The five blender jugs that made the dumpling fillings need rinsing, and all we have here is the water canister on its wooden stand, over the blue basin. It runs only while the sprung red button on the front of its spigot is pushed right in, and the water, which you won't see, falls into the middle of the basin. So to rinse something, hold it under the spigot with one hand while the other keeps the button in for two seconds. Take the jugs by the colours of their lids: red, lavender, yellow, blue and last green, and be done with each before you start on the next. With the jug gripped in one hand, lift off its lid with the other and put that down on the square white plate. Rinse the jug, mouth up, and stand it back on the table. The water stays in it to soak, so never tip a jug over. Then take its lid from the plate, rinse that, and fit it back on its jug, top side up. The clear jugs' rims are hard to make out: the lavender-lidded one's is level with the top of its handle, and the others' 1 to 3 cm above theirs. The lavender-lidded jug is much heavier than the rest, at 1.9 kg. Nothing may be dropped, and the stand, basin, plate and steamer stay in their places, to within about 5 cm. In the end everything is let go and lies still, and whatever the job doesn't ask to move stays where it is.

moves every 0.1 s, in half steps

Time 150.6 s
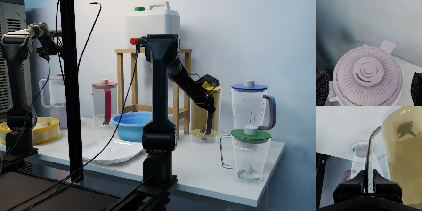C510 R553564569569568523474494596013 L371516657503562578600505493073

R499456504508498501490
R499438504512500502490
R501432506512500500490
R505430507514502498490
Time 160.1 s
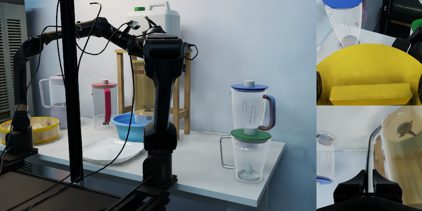C510 R510532554531569566409501542013 L492510567585552489483506402084

L498504500500500502494
hold
hold
hold
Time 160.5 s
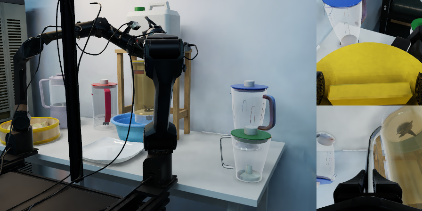C510 R510532554531569566409501542013 L492510567584552488483505402081

L500500502500500500460
L500500502500500500460
L498500502500500500460
L500500500500500500460
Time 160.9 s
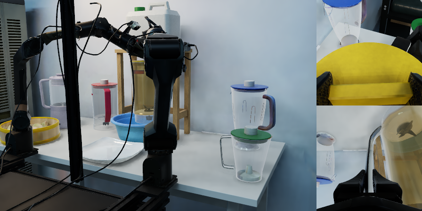C510 R510532554531569566409501542013 L492510567584552488483505402066

L500500500500500500460
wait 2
L498490500
L498478500
L498464498
L500452500
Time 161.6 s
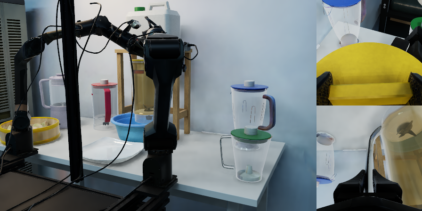C510 R509532554531568566409501542013 L492508567584554488483505402066

L492444497
L485442494
L464448474500498498490
L448452459
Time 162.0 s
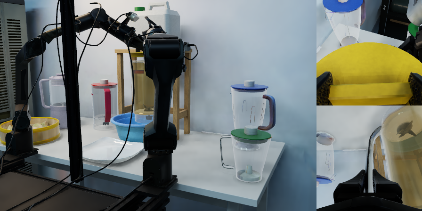C510 R509532554531568566409501542013 L489502565583554489483505402066

L452460460
L448466447
L447476437498502498490
L446480429
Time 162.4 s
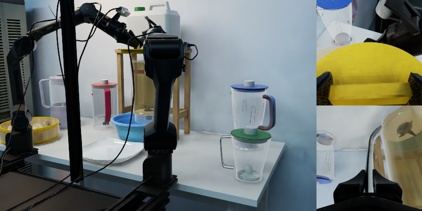C510 R509532554531568566409501542013 L481499556582555488482505402066

L463476450
L465484450499504492490
L465492442499506492490
L459498429499510492490
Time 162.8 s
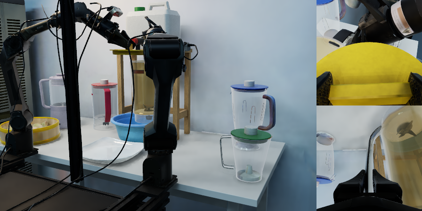C510 R509532554531568566409501542013 L475500546581556485478505403066

L470490449499506492490
L475500454500506490490
L477514452500508490490
L475528439498510489490
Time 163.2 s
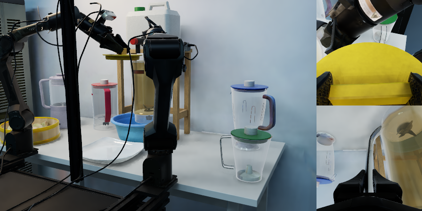C510 R510532554531569566409501542013 L470505537580556480473505404066

L484514457497508491490
L490524472497504491490
L493538481498502489490
L491554478498502489490
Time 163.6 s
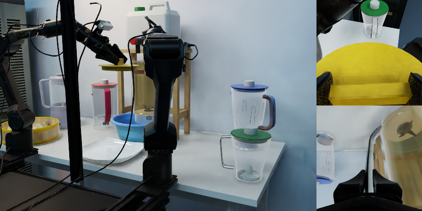C510 R510532554531569566409501542013 L468514531580556477470505405066

L497534483500502490490
L497532491498500489490
L498538498498498489490
L498554500498496489490
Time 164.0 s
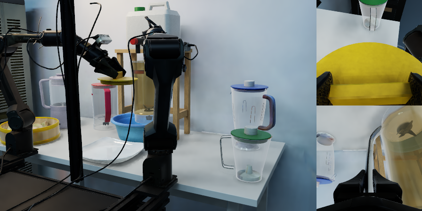C510 R510532554531569566409501542013 L467525530579556478470505405066

L498534498498498489490
L500534502498494489490
L499538508498492489490
L496552510498490489490
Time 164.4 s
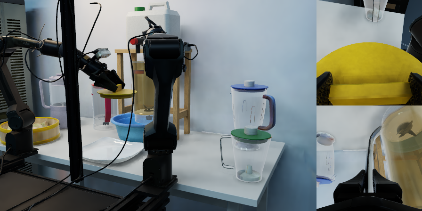C510 R510532554531569566409501542013 L466537531580556480472506404066

L499534508497492491490
L498534510498490489490
L498540514498488489490
L497556520498484489490
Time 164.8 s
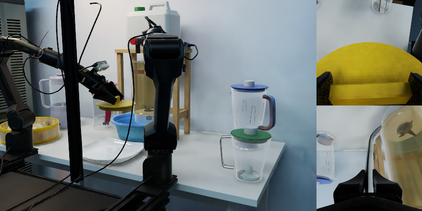C510 R510532554531569566409501542013 L464547533581556484477506403066

L500536514497488491490
L499538518495486491490
L499548522495482493490
L494562527497480493490
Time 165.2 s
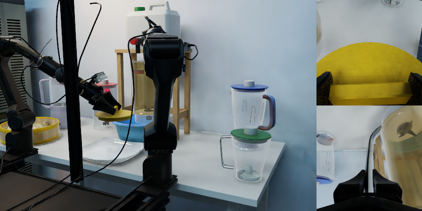C510 R510532554531569566409501542013 L462557537583555490484506401066

L497544520497484493490
L498540524497482493490
L497544532497478493490
L494558540497472493490
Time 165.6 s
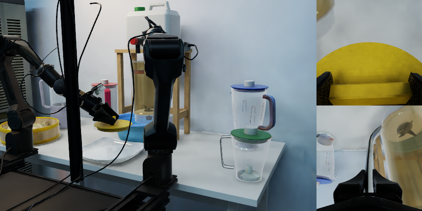C510 R510532554531569566409501542013 L460568541583555499494506400066

L489562545497468493490
L486560548499466492490
L486554548499468492490
L484550548499468492490
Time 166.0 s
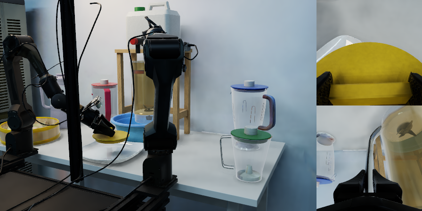C510 R510532554531569566409501542013 L456580549582555513512506401066

L485544542499470492490
L491526531499478492490
L495522521499484492490
L498522516499488494490
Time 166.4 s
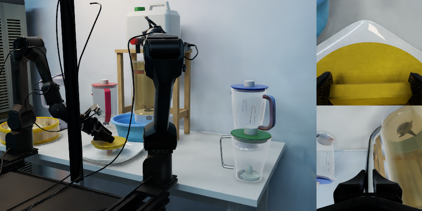C510 R510532554531569566409501542013 L453587554581555523524506403066

L500518510499492494490
L501516504499496494490
L504514501499498494490
L505512497499500494490
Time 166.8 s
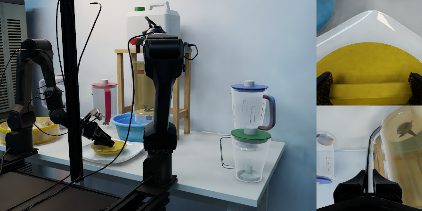C510 R510532554531569566409501542013 L452592556580555526527506404066

L507510495501502494490
L505504495501502494490
L505504495501502494490
L505506495501502494490
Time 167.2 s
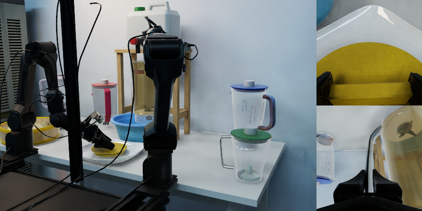C510 R510532554531569566409501542013 L452594556580554526528506404066

L505506497499502494490
L505502497499502494490
L501502496
L499504496
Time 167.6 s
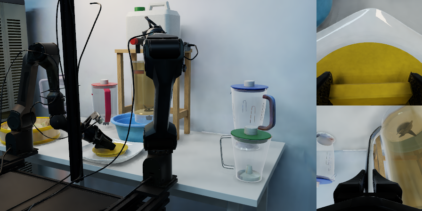C510 R510532554531569566409501542013 L453594556581552526527505404066

L498504498
L498504498
L498504498
L498504498
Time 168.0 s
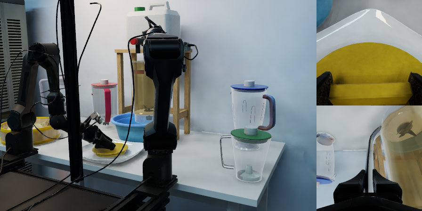C510 R510532554531569566409501542013 L453594556582551526527505404066

L498504498
L498504498
L498504498
L498504498
L498504498
L498504498
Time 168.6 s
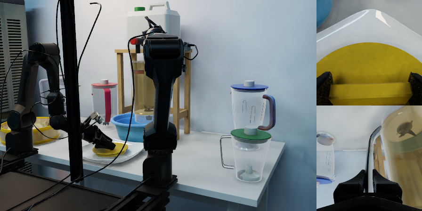C510 R510532554531569566409501542013 L453594556582551526527505404066

R496498512 L498504498500502502526
R494496523 L498504498500502502526
R486494548500498500490 L498502498500500502521
R483488568 L502494502
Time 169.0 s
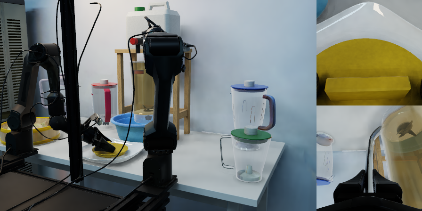C510 R509533558531570564410501543013 L453596555581553524526504404090

R479486584504496501490 L499486504
R476484589506494499490 L497478504
R476482585506494499490 L495474503
R474484587508494499490 L494470501502500498493
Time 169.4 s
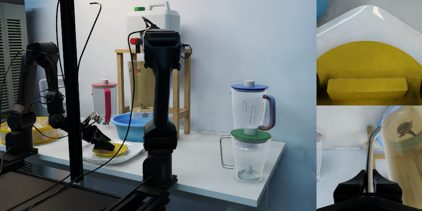C510 R505532571530571564409501541013 L452594554581553524526504404089

R474488587506494499490 L492466501502500498493
R475490583506494499490 L492466501
R475492579506494499490 L491450505503496496484
R476494577506496499490 L493434507503494492484
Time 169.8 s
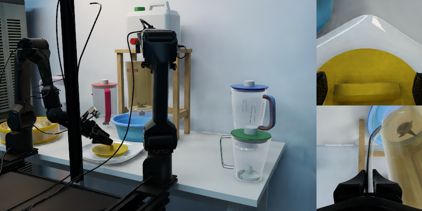C510 R502533584528571565408501539013 L451587554582552525527505404073

R480492562508496499490 L503420517506490489477
R485490544508498499490 L516414525506486485484
R489488531506498499490 L528408529507484481492
R493484519506498499490 L523428520504488485500
